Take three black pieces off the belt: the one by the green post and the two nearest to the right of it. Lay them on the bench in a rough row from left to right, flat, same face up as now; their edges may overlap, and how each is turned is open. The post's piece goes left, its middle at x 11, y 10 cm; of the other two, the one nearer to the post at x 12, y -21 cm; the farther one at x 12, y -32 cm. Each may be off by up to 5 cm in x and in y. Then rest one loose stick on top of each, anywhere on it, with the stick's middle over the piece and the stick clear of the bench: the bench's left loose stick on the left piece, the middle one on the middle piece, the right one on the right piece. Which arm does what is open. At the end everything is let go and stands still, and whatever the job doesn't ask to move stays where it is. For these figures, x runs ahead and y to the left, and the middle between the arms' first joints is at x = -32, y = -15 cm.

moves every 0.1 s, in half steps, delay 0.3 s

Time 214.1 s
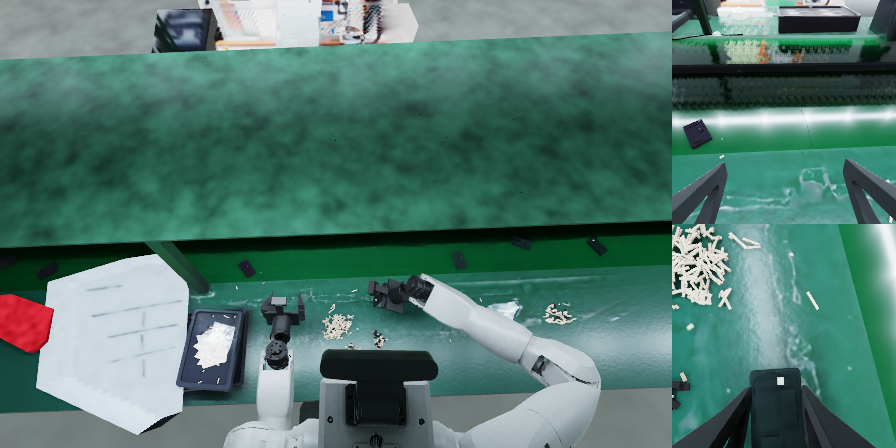C562 R524839349450586508516500599039e636775279 L448815351501533594600499499089e454808192

R501518504
R501514504
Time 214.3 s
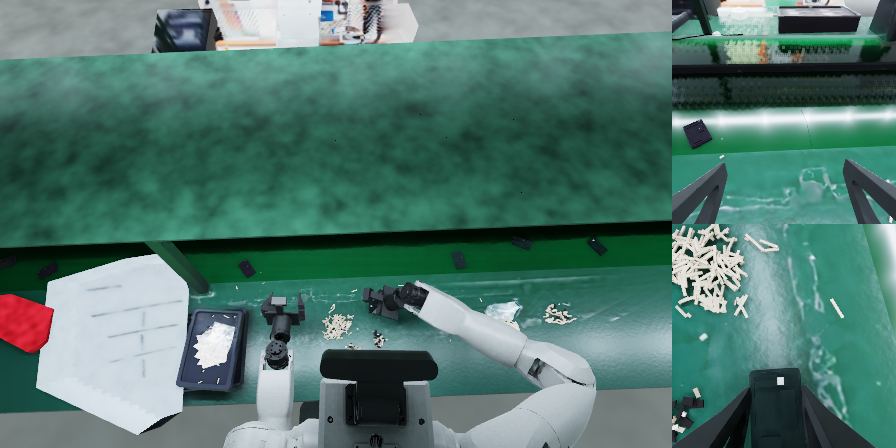C562 R522841346450586507515500599039e635777278 L448815351501533594600499499089e454808192

R500512502
R502510502e501494506
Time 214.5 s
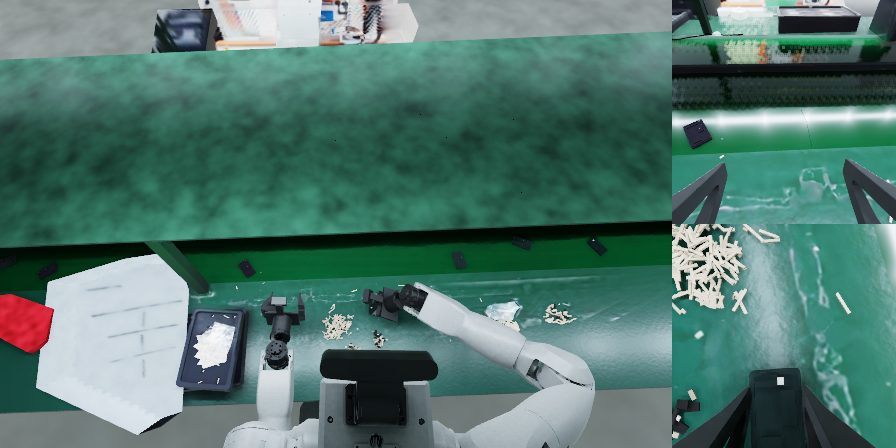C562 R522844345451587508516500599039e634778277 L448815351501533594600499499089e454808192

R502504502e503492507
R503500505
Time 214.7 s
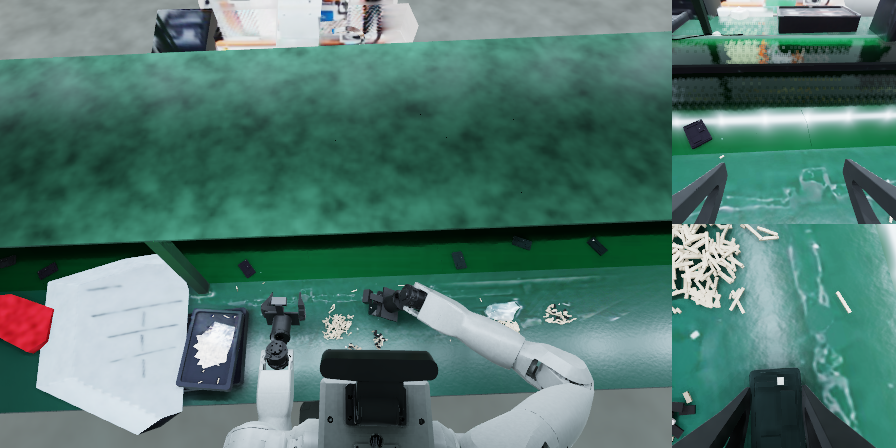C562 R522845345451587508516500599039e634778277 L448815351501533594600499499089e454808192

R504496509
R503496509
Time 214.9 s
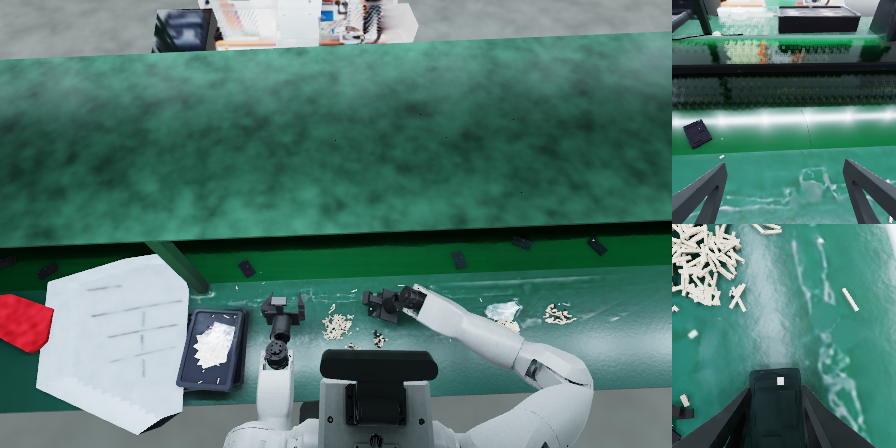C562 R522847344451587508516500599039e634778277 L448815351501533594600499499089e454808192

R503496507
R503496507
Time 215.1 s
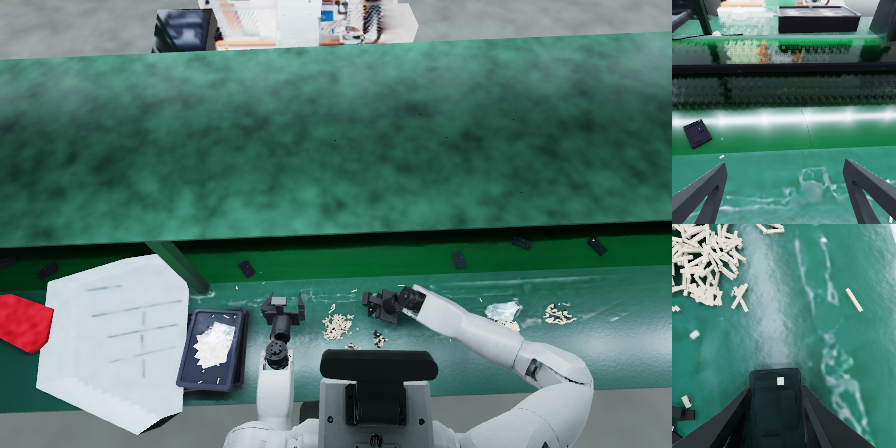C562 R521847344451587507516500599039e634778277 L448815351501533594600499499089e454808192

R501498504
hold
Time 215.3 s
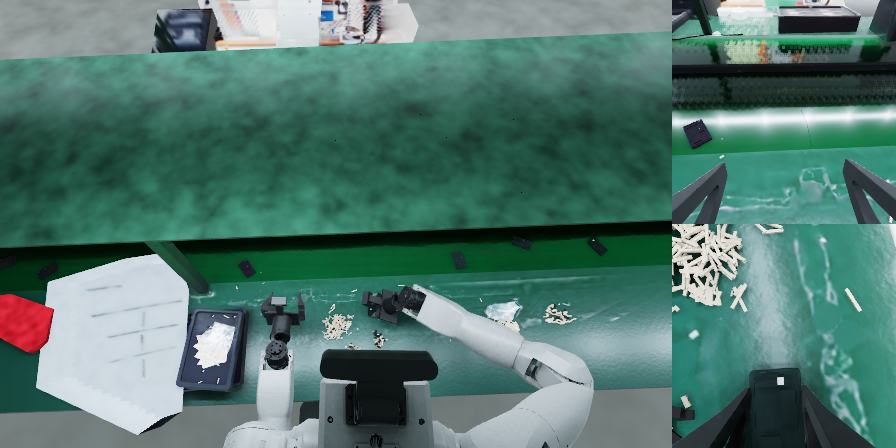C562 R521847344451587508516500599039e634778277 L448815351501533594600499499089e454808192

hold
hold
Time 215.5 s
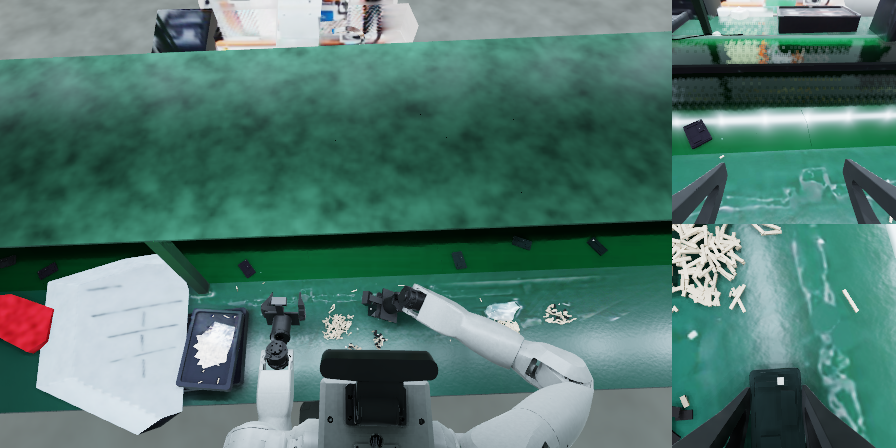C562 R521847345451587508516500599039e634778278 L448815351501533594600499499089e454808192

R500498500500500500517 L488506508496496499481
R500496500500500500517 L479512517492494501481
R502476500500504500512 L454518539482486501491
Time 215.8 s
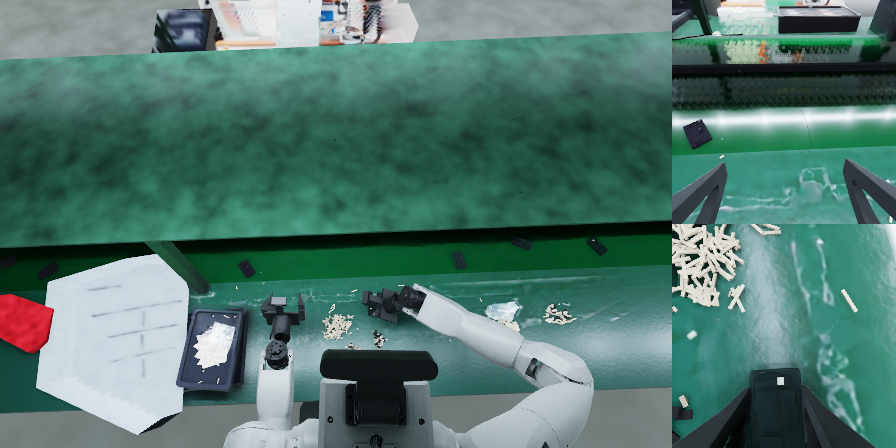C562 R522847345451587508516500599039e634778278 L448815351501533594600499499089e454808192

R504456501500506500500 L435524555474480499500
R546448527500524500500 L420520571472474497500e499538618
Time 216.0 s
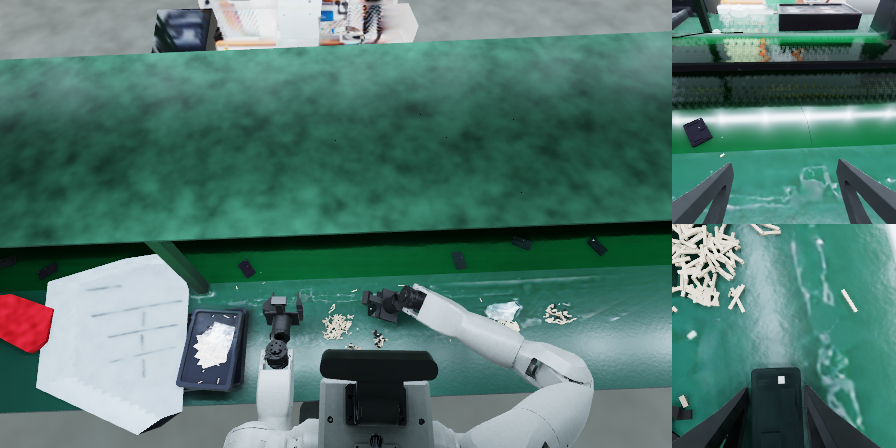C562 R522847345451587508516500599048e634778278 L447816352501535594600499500074e454809193

R588456550500540500500 L417516579470474495500e496534633
R628482566500550498512 L428514570472478495500
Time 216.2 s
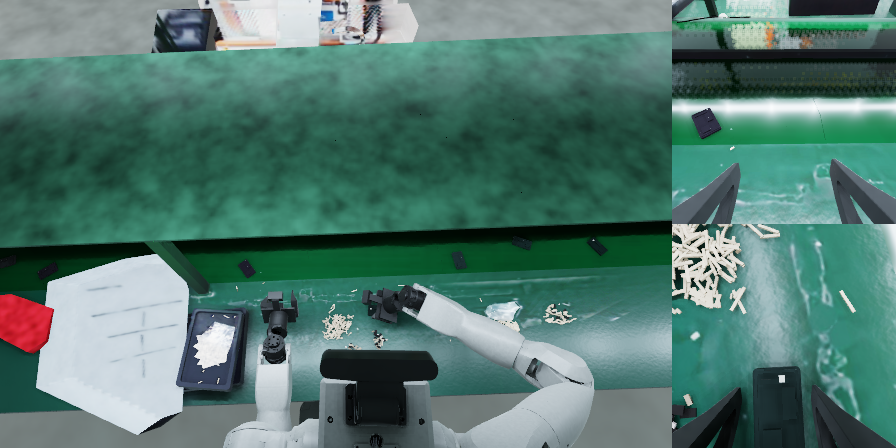C562 R522844345451587508517500599054e635777278 L442820355495543590600500505069e455811199

R639514553497552495512 L434510561476480496500e498518613
R634526546494552497508 L452506550483484493500e427506578
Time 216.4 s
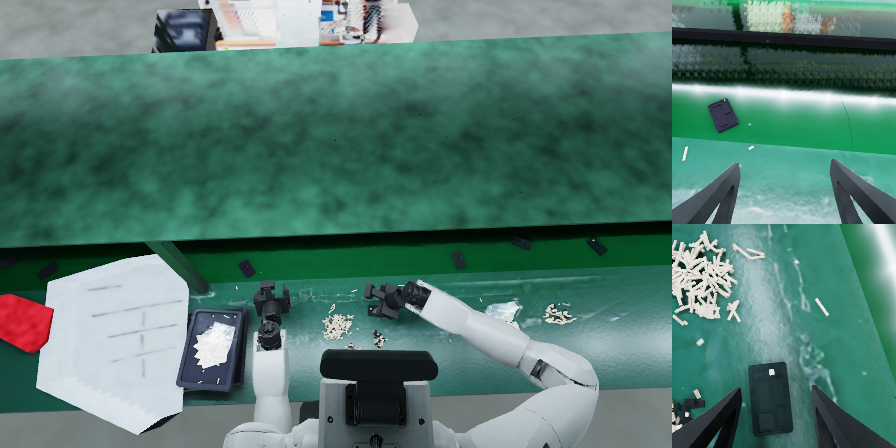C562 R525836350450586514527499596054e637776276 L434823361488552584599499514069e455814209

R629522550494550499500e527486462 L467504539489490496500
R628516556496550499500e521484473 L458510531486492499500e344486541
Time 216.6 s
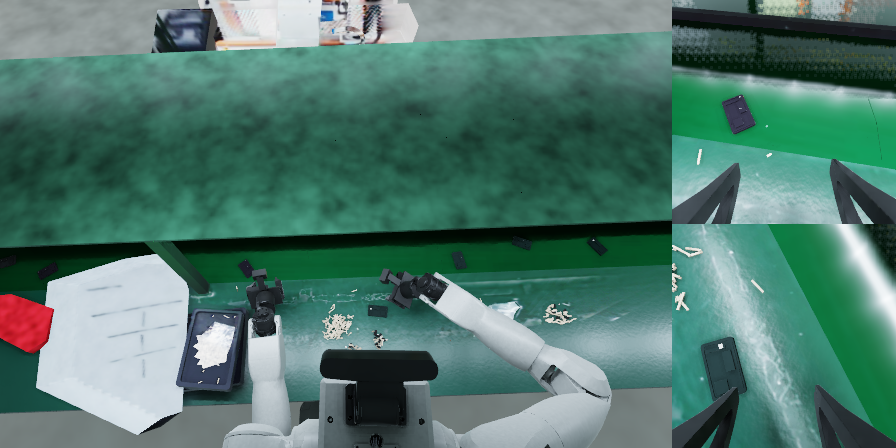C562 R539833359454585525544498590061e641774271 L426825366482560578598501522069e455817220

R633508564498550498500 L441516534480488498500e346478556
R638502571500552498500 L426520548476482496500e355472582
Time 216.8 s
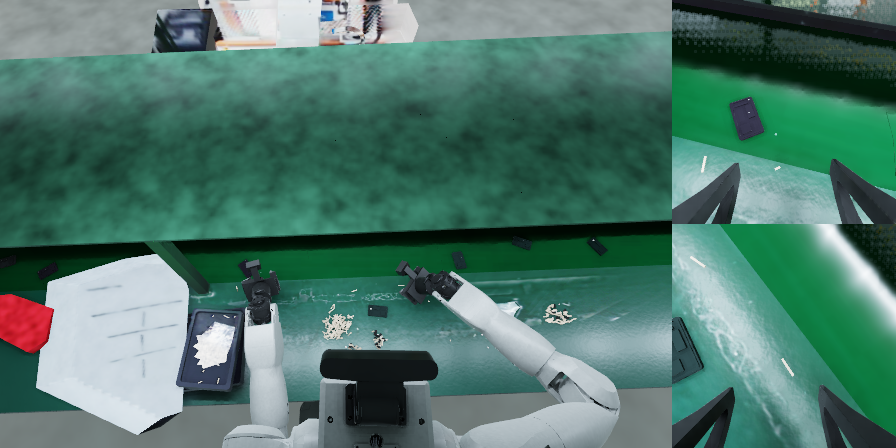C562 R552835365460586532561499580065e644773266 L424825371481564574596498527069e451817227

R630516558496552499500 L418518560472480495500e372468603
R623524551494550501500 L411534567469476492500e400466618
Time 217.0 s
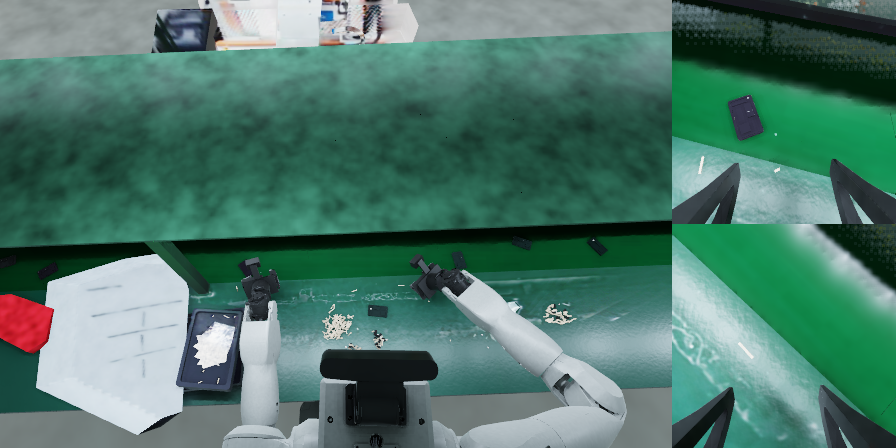C562 R564835371466586538574500568065e645772264 L422827372480568571596498529069e440817229

R616522553496548501500e494502509 L404542570469472490500e429466623
R592524545498540502500e495498517 L430548552475476491500e467476596
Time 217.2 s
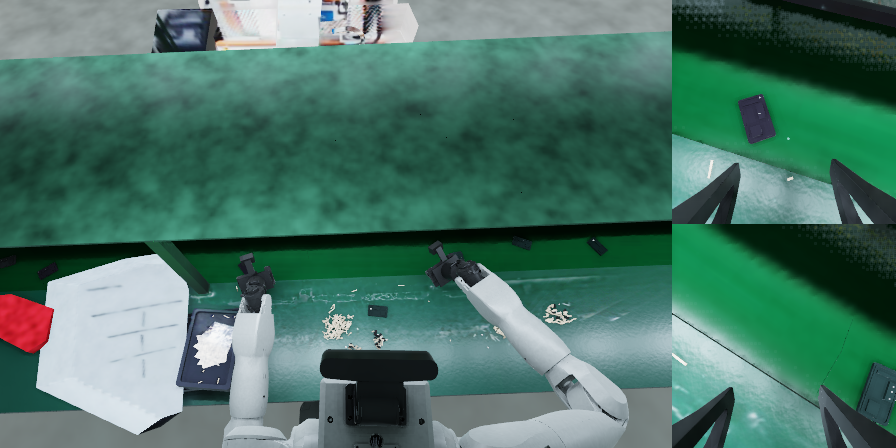C562 R579833381474585545585498552065e646772262 L417830375478573565594498534069e430815235

R577522544500534500500 L459550535481482493500e504490566
R545520530502520500500 L493540517491494494500
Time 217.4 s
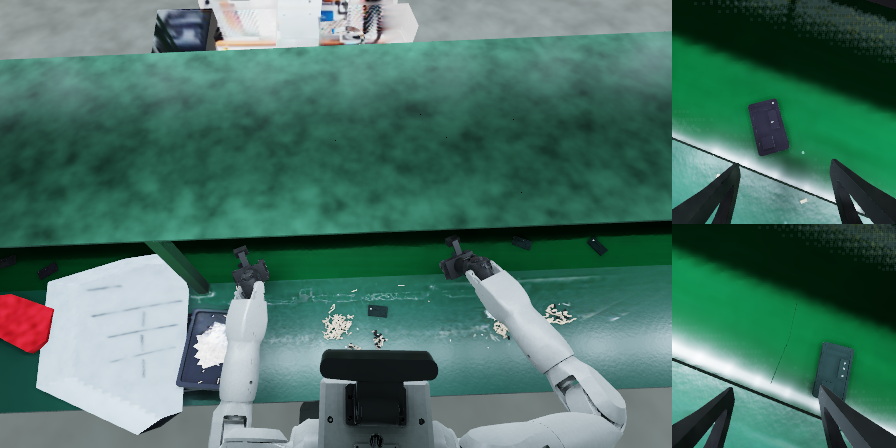C562 R592835386483586548594499535065e645774262 L410834380476580555591499542069e422812245

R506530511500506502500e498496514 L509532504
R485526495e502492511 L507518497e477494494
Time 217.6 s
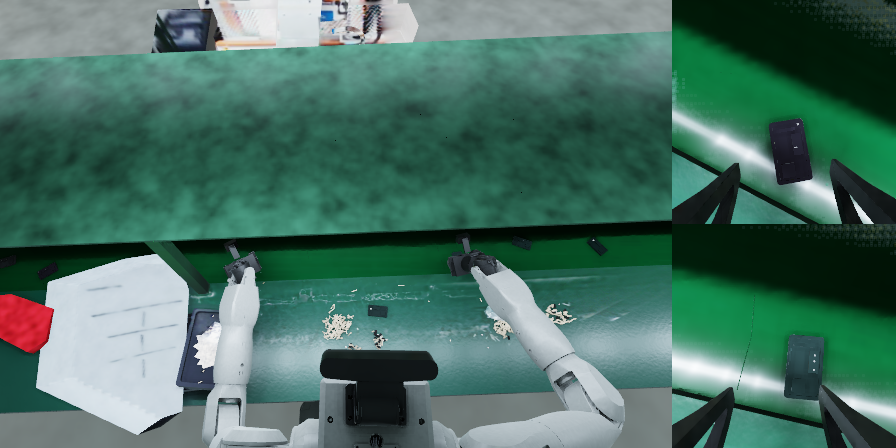C562 R601839389489587548597500522065e644774263 L402838385474585546587500549069e419810253

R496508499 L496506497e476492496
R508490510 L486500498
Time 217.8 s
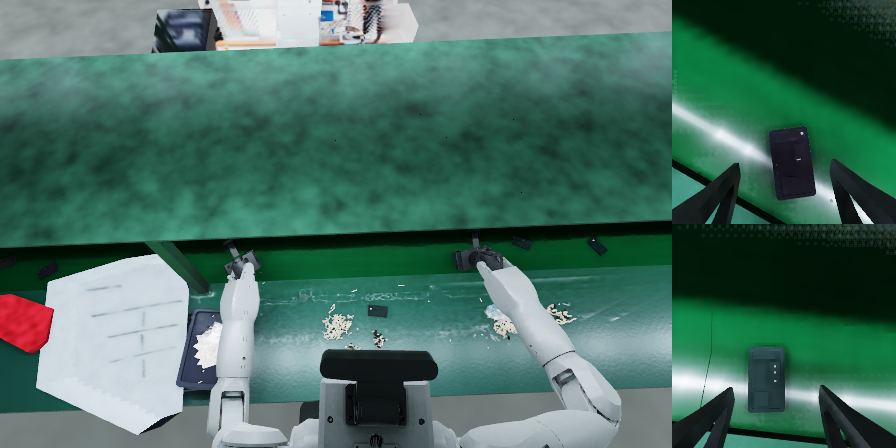C562 R607840393493586550599499516065e643775264 L402842387475587543586500551069e421810256

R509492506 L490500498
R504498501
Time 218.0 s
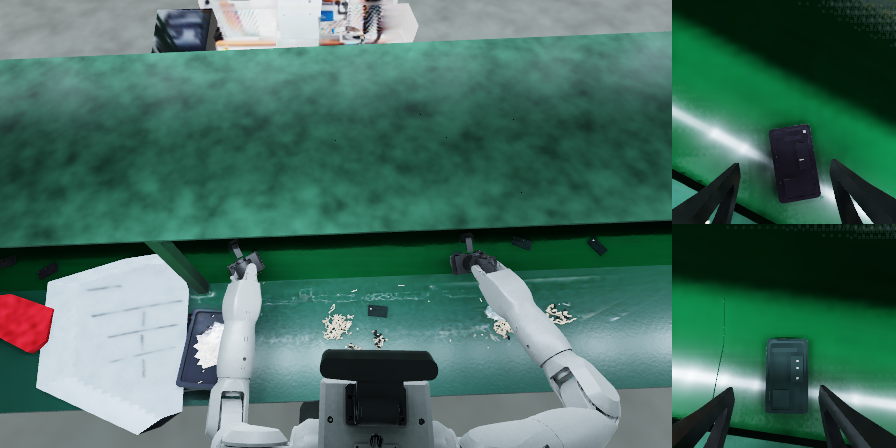C562 R603844391491587548598501517065e643774265 L405844387477587544587499549069e420810256

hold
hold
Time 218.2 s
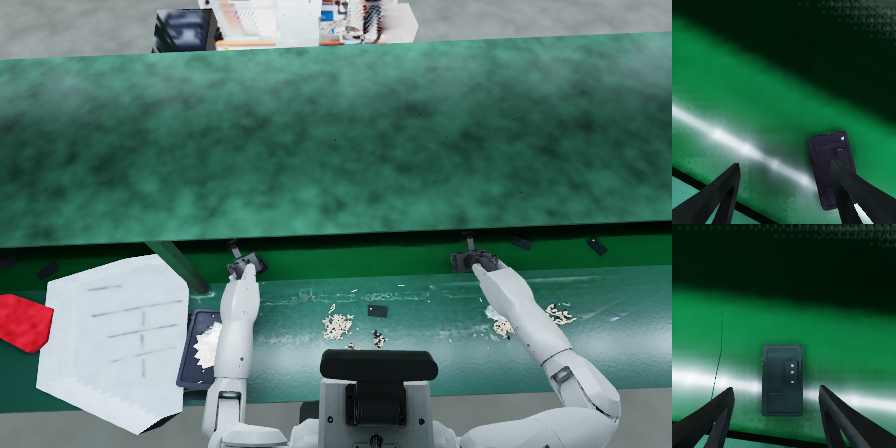C562 R604843392491587549599501517065e643774265 L403843387476587544587499550069e418809256

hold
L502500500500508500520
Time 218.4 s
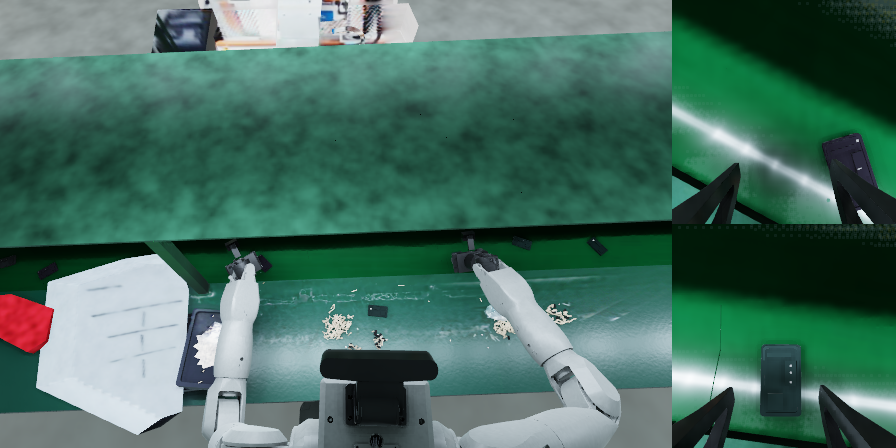C562 R604843392491587549599501517065e643774265 L403843387476587544587499550069e418809256

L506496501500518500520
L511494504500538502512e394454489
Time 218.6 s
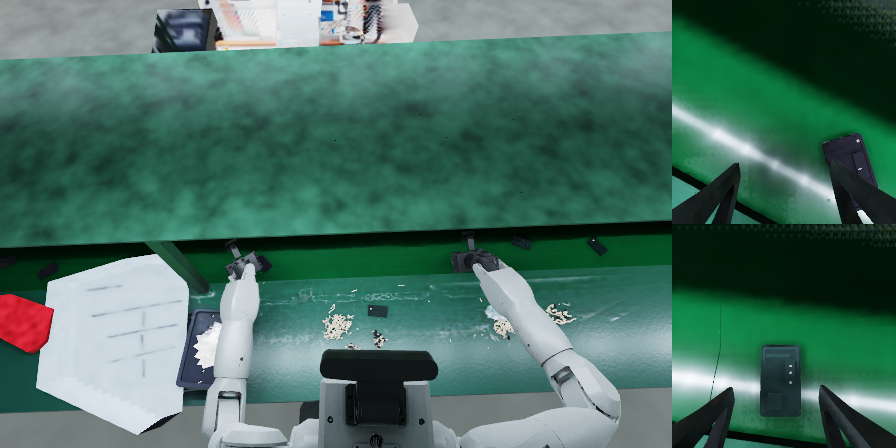C562 R604843392491587549599501517065e643774265 L403843387475587544587499550069e418809256

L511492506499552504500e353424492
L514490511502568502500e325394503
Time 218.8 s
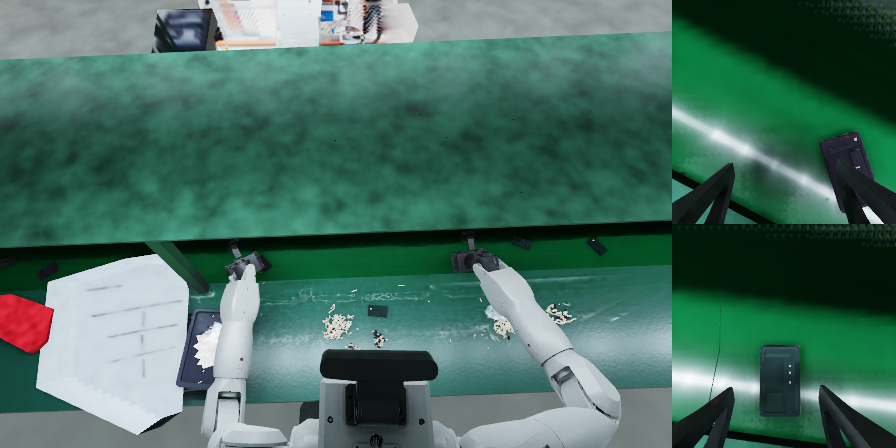C562 R604843392491587549599500517065e643774265 L404844387478587545588498547082e416809255

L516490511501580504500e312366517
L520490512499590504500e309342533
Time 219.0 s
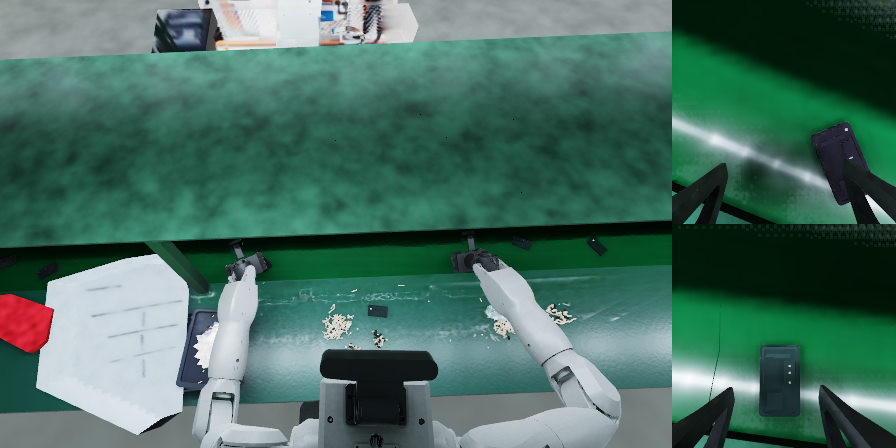C562 R604843392491587549599500517065e643774265 L405844387481587546591499541088e413808254

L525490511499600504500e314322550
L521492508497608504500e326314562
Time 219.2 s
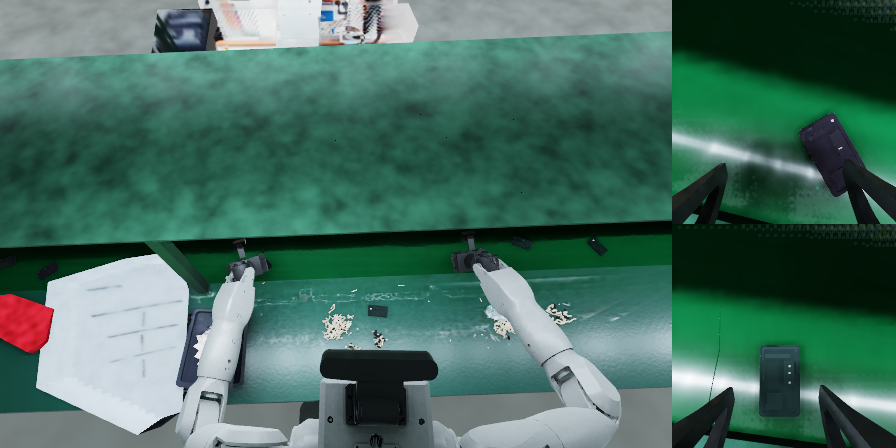C562 R604843392491587549599500517065e643774265 L408844388489587549597498526088e401802254

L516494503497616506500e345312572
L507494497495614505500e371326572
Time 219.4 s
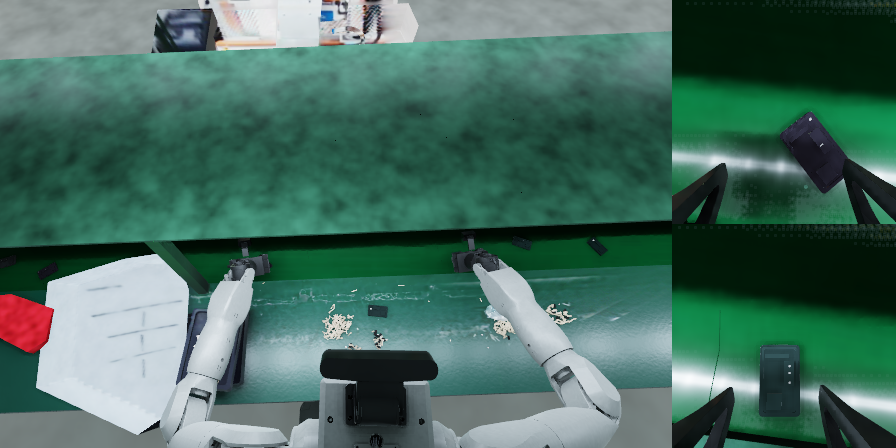C562 R604843392491587549599500517065e643774265 L412844389496586551599498511088e393796256

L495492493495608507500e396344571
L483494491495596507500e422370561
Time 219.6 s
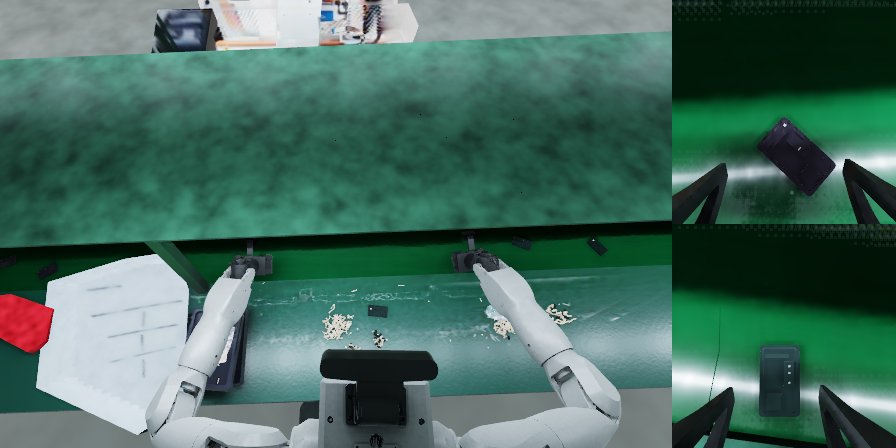C562 R604843392491587549599500517065e643774265 L417844391506585552600497493088e385789259

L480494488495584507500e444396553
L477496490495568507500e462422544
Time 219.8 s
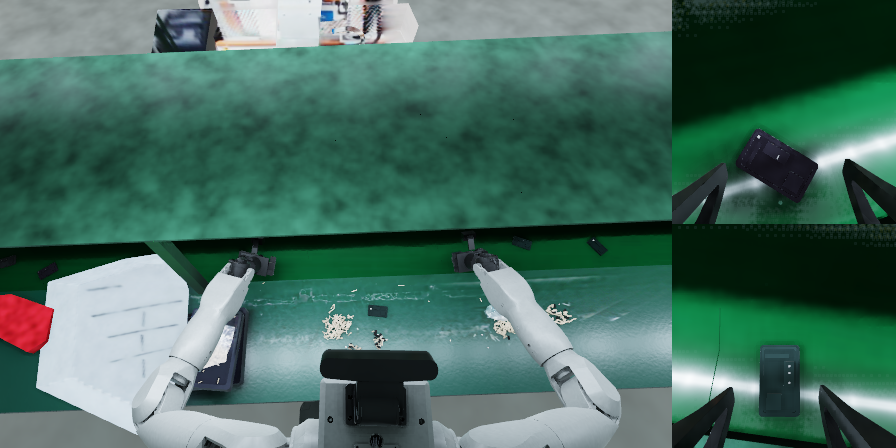C562 R604843392491587549599500517065e643774265 L420844392515585551597497477088e380783262

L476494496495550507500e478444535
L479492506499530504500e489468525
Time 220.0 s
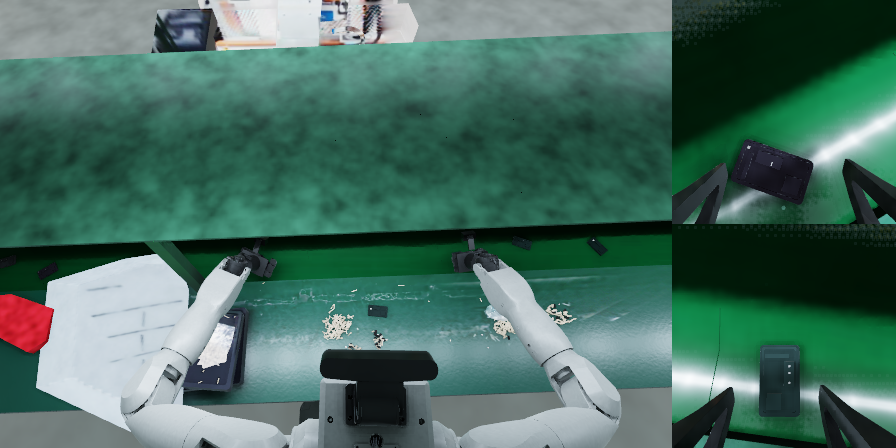C562 R604843392491587549599500517065e643774265 L422844392526584547588498453088e374774267

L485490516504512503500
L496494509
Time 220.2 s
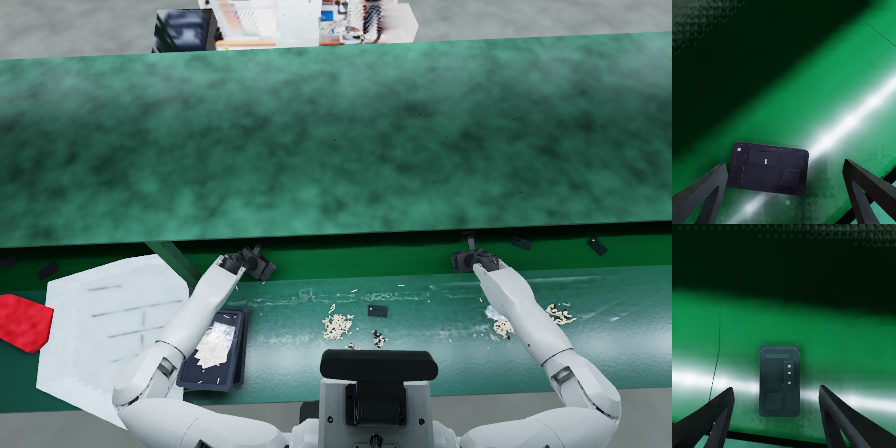C562 R604843392491587549599500517065e643774265 L422846390534586538577498436088e371768270

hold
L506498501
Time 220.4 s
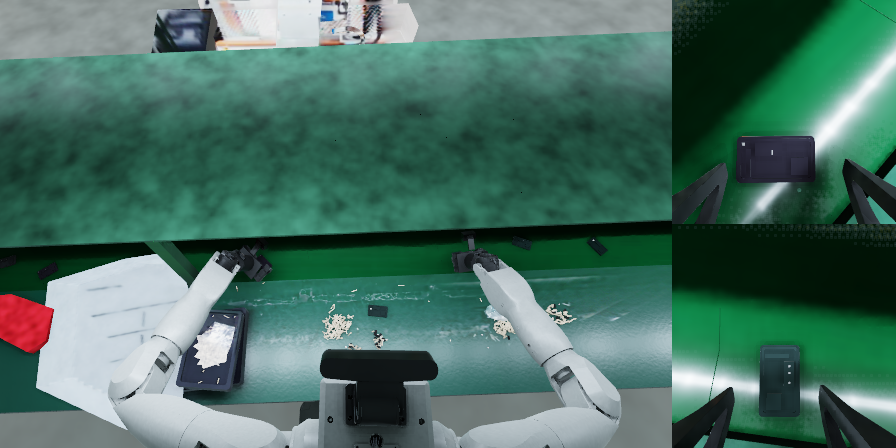C562 R604843392491587549599500517065e643774265 L419846391535587536571500430088e370765272

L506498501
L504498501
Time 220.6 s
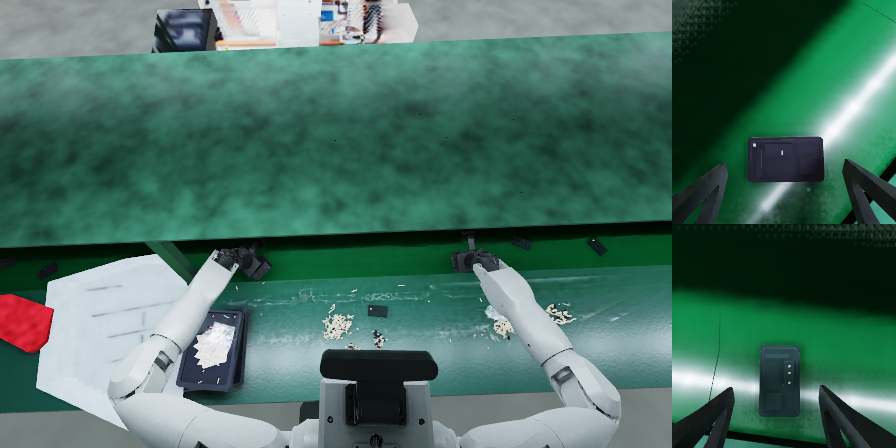C562 R604843392491587549599500517065e643774265 L418845392535587536571501429088e370765273

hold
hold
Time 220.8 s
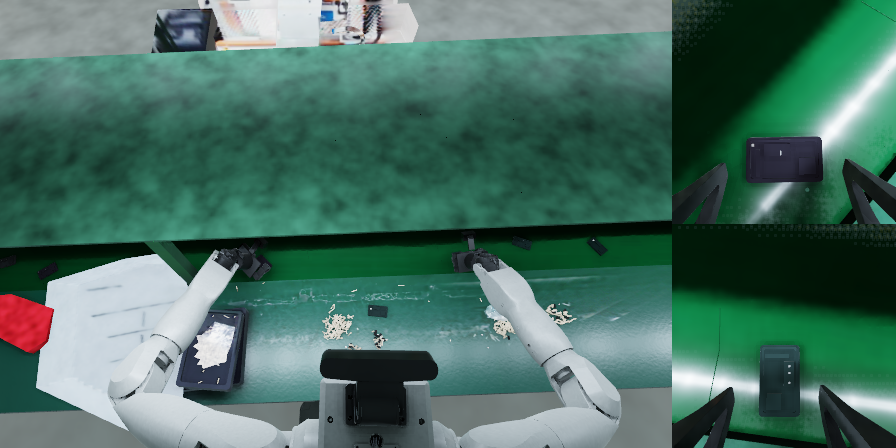C562 R604843392491587549599500517065e643774265 L418845391535587536571501429088e370765273

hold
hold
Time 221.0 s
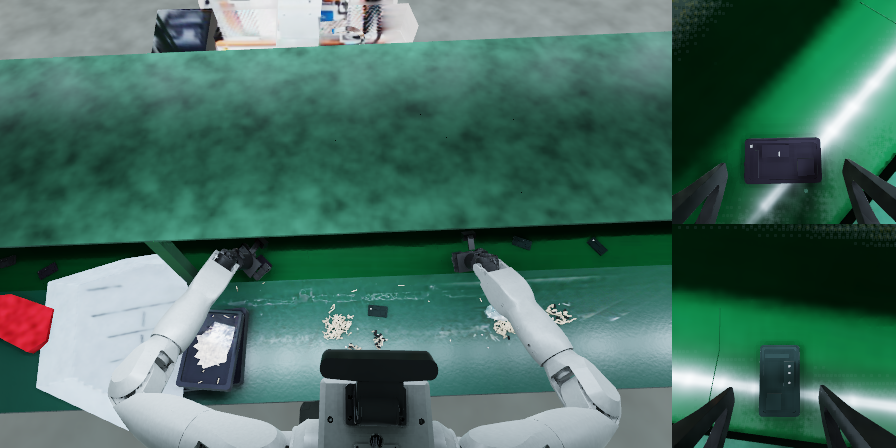C562 R604843392491587549599500517065e643774265 L419845391535587536571500429088e370765273

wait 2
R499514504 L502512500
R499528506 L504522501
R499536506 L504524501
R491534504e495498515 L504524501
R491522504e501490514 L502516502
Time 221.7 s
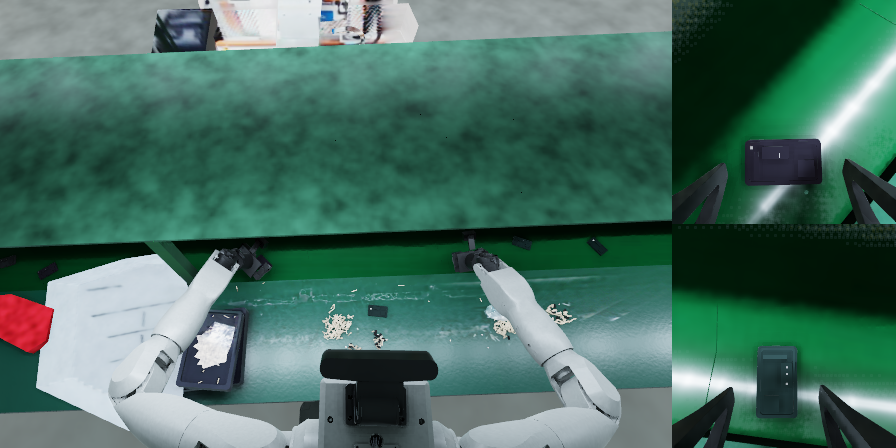C562 R606844393492587549599500516065e643774265 L419846392536586536570500429088e371765273

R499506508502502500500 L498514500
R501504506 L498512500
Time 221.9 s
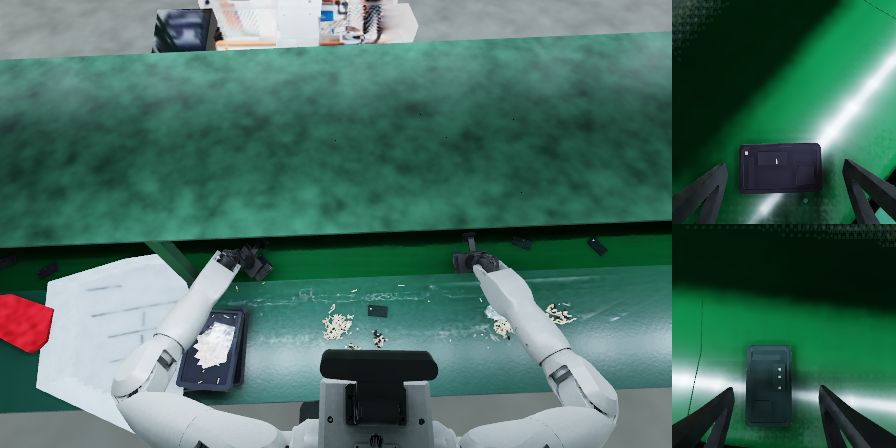C562 R606848393492587549599499516065e642775266 L420848392536586535570500429088e372767274

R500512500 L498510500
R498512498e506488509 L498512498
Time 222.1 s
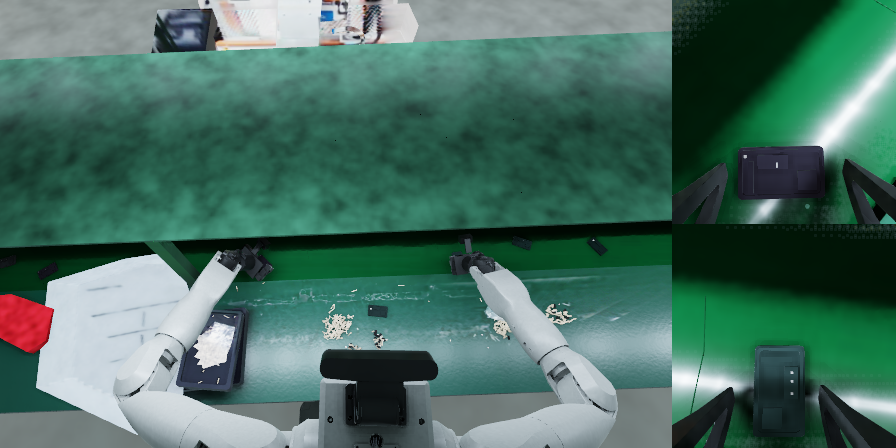C562 R604850393492587549599500517065e642774267 L420849392536586535570500429088e372767274

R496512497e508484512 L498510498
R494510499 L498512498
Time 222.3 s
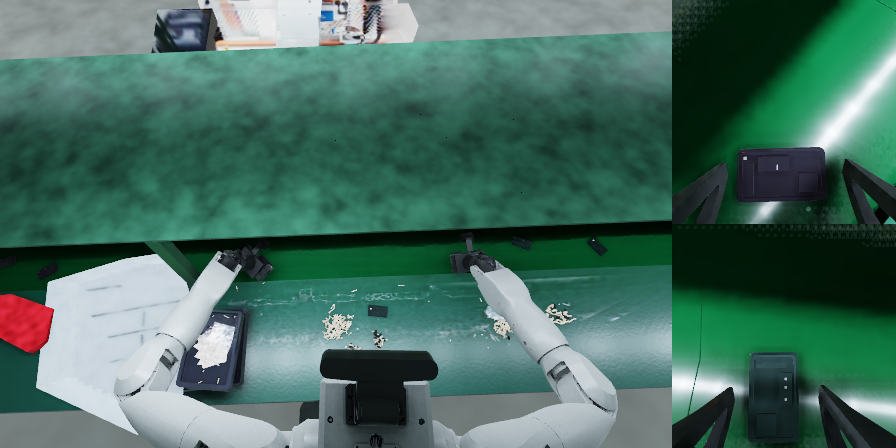C562 R605849394492586550599499516065e642774268 L420850392536586536570500429088e372767274

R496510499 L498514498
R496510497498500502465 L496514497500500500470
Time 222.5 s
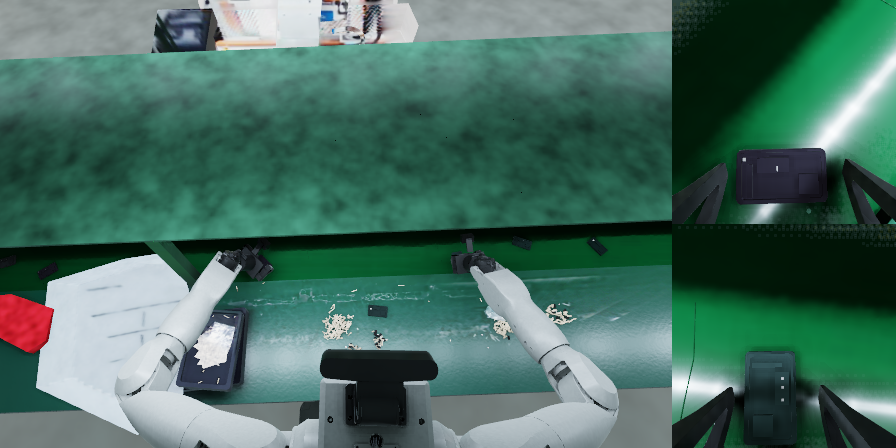C562 R606850394493586550599499515065e643773268 L420850392536586536570500429088e373768274

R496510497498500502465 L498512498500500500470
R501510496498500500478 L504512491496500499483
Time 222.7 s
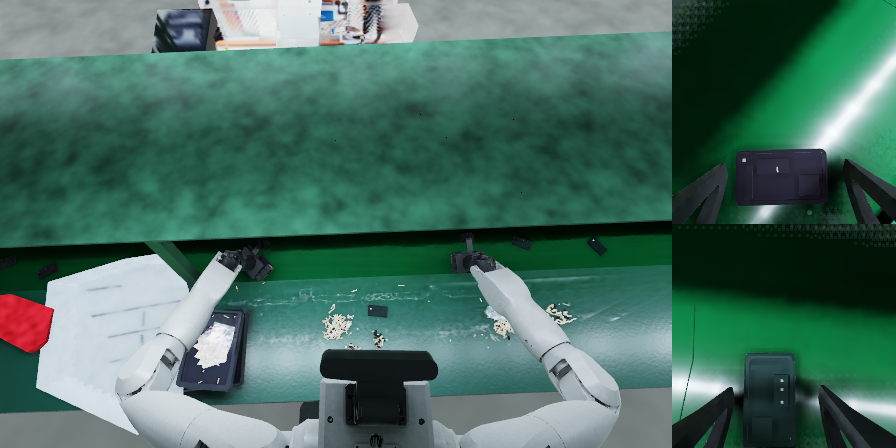C562 R606850395493586550599499516065e643772269 L420850393536586536570500429088e373768274

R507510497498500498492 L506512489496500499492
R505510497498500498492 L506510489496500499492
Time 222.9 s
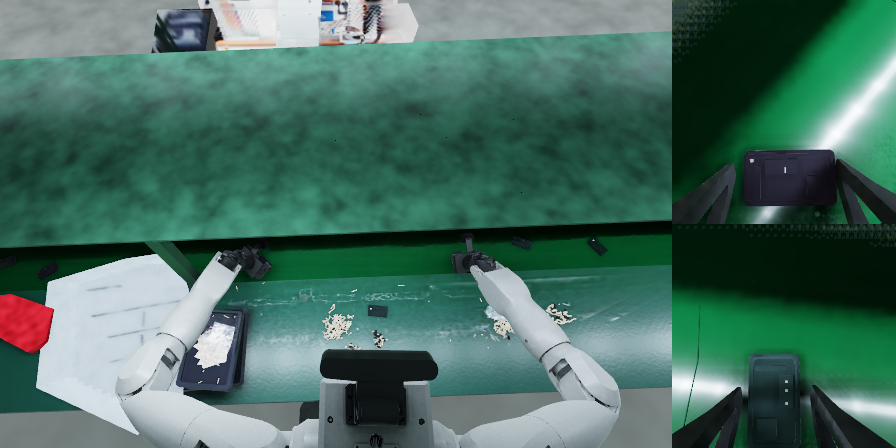C562 R604851395491586550599501516046e643772269 L419851394535586537570502429072e373768274

R505510497498500498492 L506510489496500499492
R505488495 L504494491
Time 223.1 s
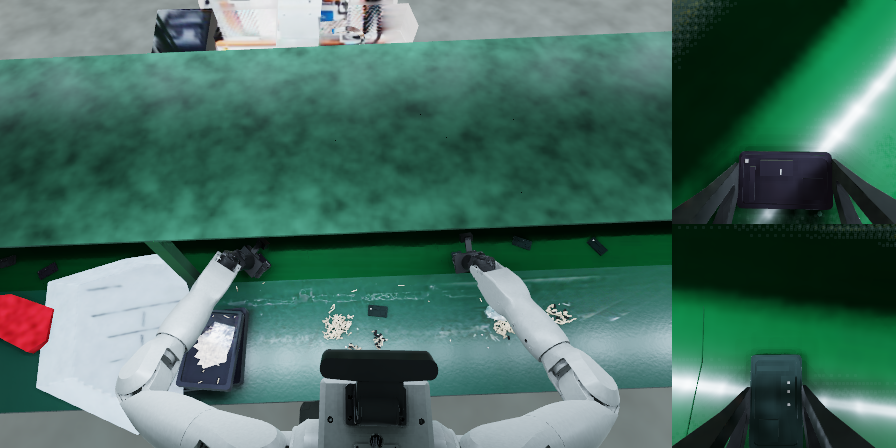C562 R604851395490586550599502516039e643772269 L419851394535586538570502429068e373768274

R505468497 L504478491
R476438475500494500490 L510446477498496500490
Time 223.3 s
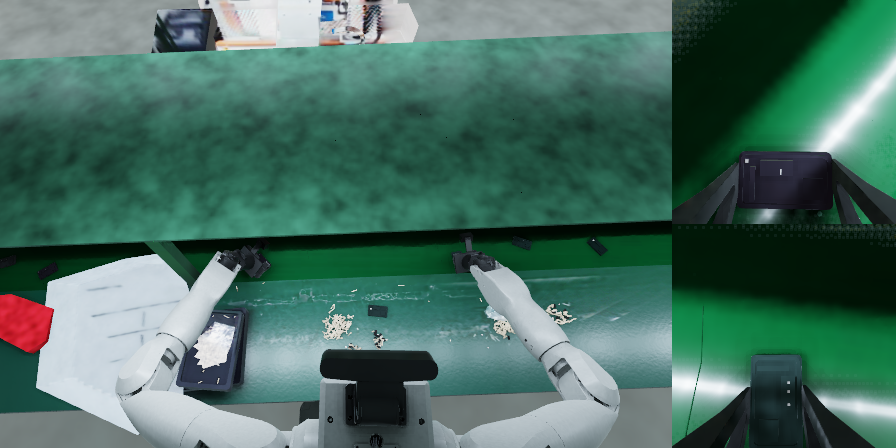C562 R604851395490586550599502516039e643772269 L419851394535586537571502429068e373768274

R453414459502488502490 L513418472504490501490
R421436431500484502490e539458473 L527428442506484501490
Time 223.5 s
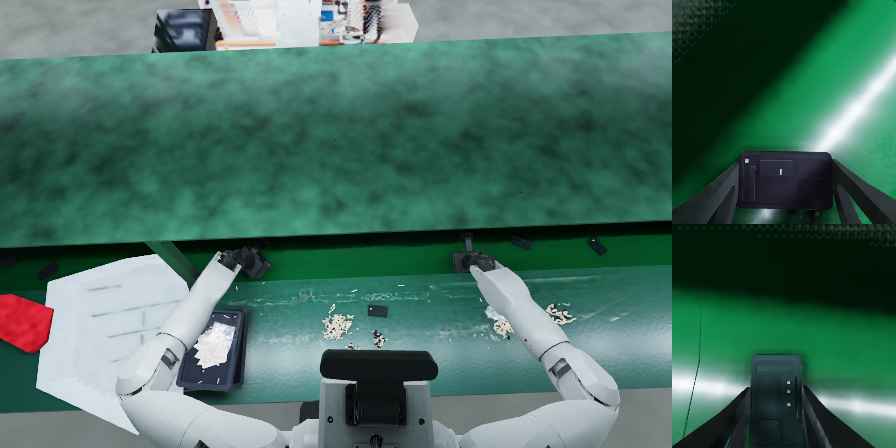C562 R604850395491586550599501516039e643772269 L419851394535586537571501429068e373768274

R404472410498482500490e529468473 L535454417504480503490
R390494399498480502490 L553486388500480502490
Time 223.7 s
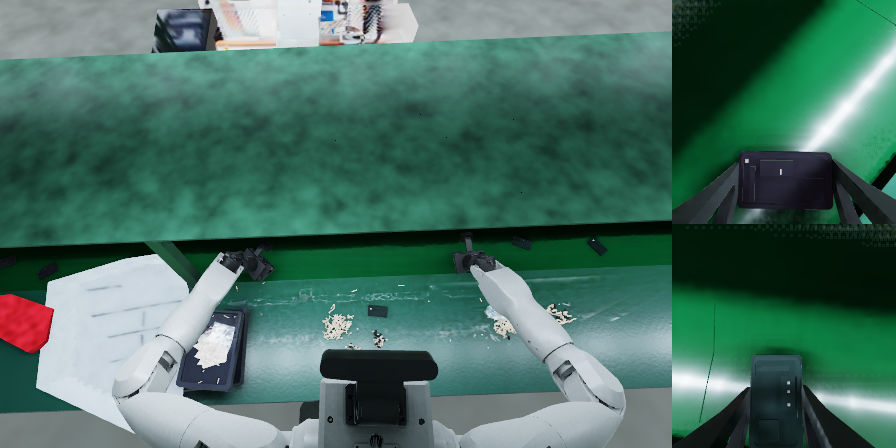C562 R602844392491586550598500518039e646769267 L423847389536587534572497430068e371766272

R385494402501480504490 L566506370498482502490e475492424
R390498401499480504490 L570500368500480502490e479492427
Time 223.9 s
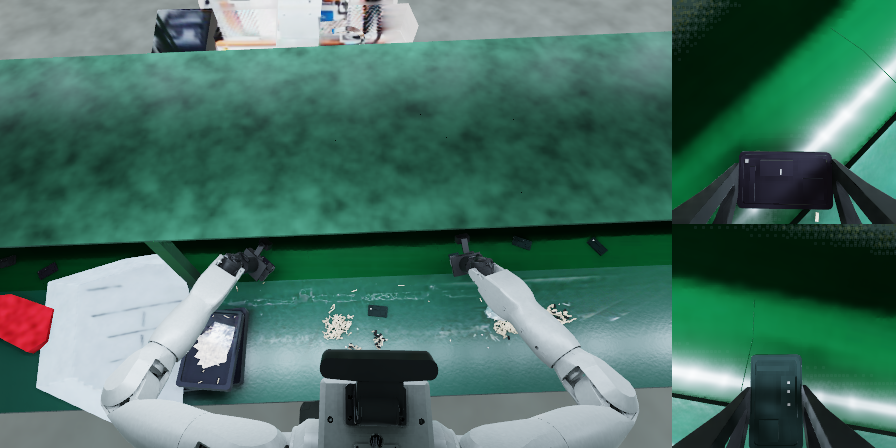C562 R595838385490586549597498523039e649766265 L425838385534586539576500435068e367764267

R391502395497480504490 L570494368500480502490e480490429
R396500402498482502490 L560496381502480502490e485494438
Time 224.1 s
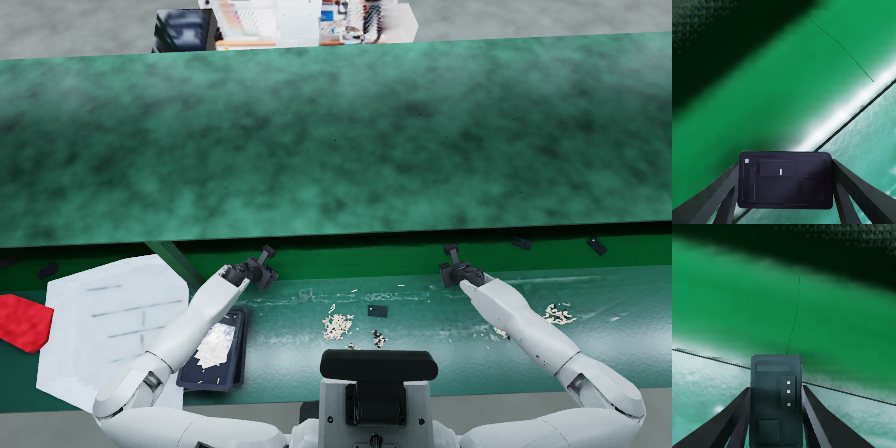C562 R585837376487586549596498529039e651765262 L431839375531586540580499440068e365763261

R395500406500482502490 L559502389502482502490e491498448
R412510423499484504490 L545514417502486500490
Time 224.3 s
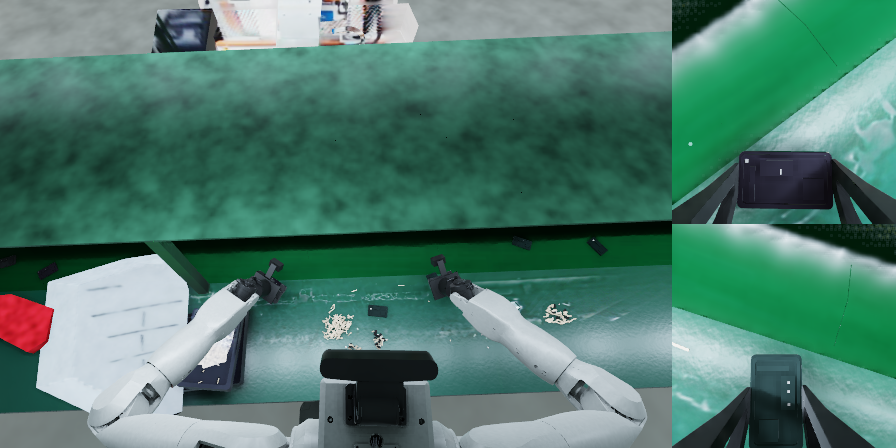C562 R574838366483587547593499536039e651765260 L437840364529586541584498445068e364763255

R424522436499488506490 L530520448502490498490
R454528463499492504490e491510506 L502520490504492503490
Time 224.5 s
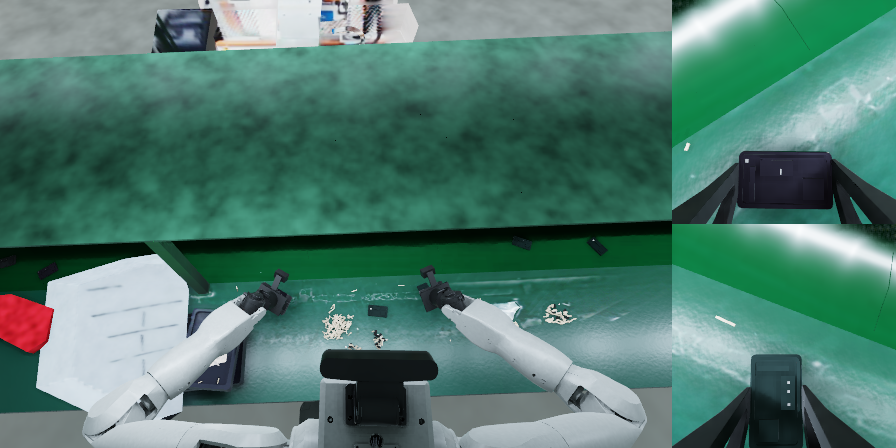C562 R565838357481587546591498541039e651767258 L443839354525587543587500451068e363763250

R473528481500494502490e496502511 L497512508506494501490
R488516500 L495506515506496501490
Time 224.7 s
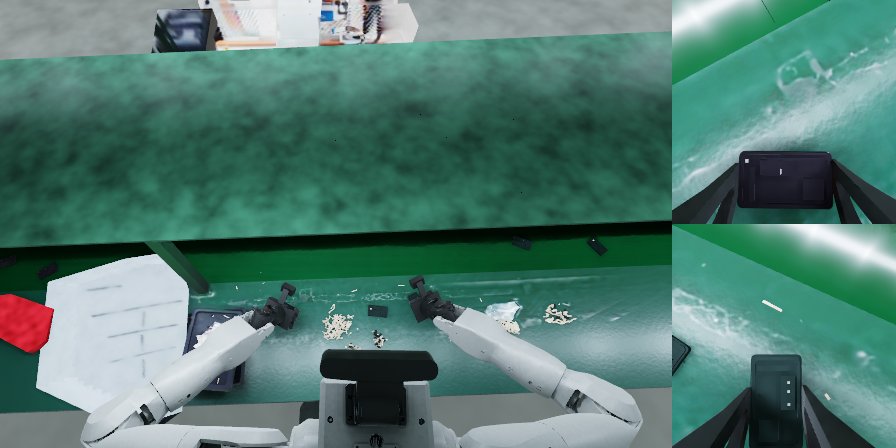C562 R557840349478587545589499546039e650769257 L448842344524587543589498454068e363764246

R496498520 L491504517504496501490e498494512
R494502509 L491504515e496490513
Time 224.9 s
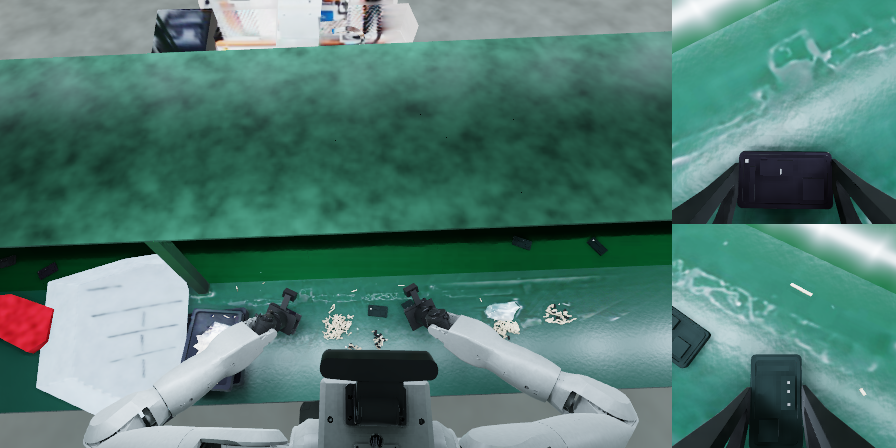C562 R553845343477587543588500548039e649770256 L449845342523587543590498456068e363766244

R491506503 L488498520506498503490
R492502501 L486494522506498503490
